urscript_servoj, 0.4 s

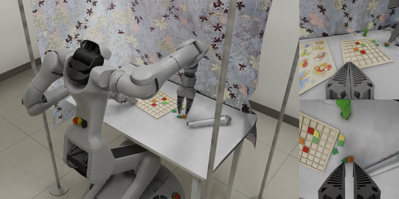R joints 33 -11 -138 -55 160 -66 -23, 513 -111 43, -10 3 -99, 28 -96 -6, 31. L joints 106 27 -7 -142 -26 52 -1, 451 194 19, 75 -25 -61, -32 -95 0, 0. Camera -855 -990 1234, 64 52 -56, 63 -77 0
servoj([0.5806, -0.1873, -2.4058, -0.9669, 2.7963, -1.1478, -0.4058]) # right
rq_move(189) # right
servoj([1.8455, 0.4689, -0.1189, -2.4864, -0.4521, 0.9065, -0.0155]) # left
rq_move(255) # left

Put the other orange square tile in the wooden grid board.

servoj([0.5792, -0.1885, -2.4020, -0.9550, 2.7838, -1.1559, -0.3919]) # right
rq_move(186) # right
